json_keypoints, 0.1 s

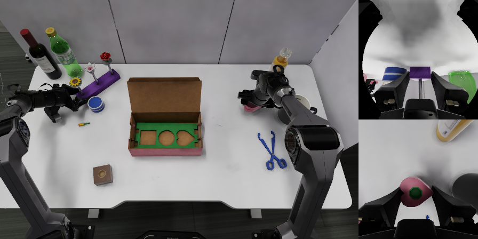R 482 -291 43, 24 -4 -97, -17 -99 0, 65. L 513 382 23, 53 -52 -67, 71 71 1, 54. Camera -7 -13 853, 45 1 -89, 2 -100 0
{"right": {"points": [452.5, -286.8, 159.8, 488.8, -249.1, 43.7, 474.5, -333.3, 43.3]}, "left": {"points": [449.4, 444.7, 103.6, 538.7, 408.1, 23.4, 486.6, 356.2, 22.8]}}

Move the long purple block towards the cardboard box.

{"right": {"points": [452.0, -287.1, 165.1, 489.7, -251.4, 49.5, 476.4, -331.6, 49.1]}, "left": {"points": [449.5, 444.7, 103.8, 539.3, 408.6, 23.7, 486.4, 355.9, 22.9]}}
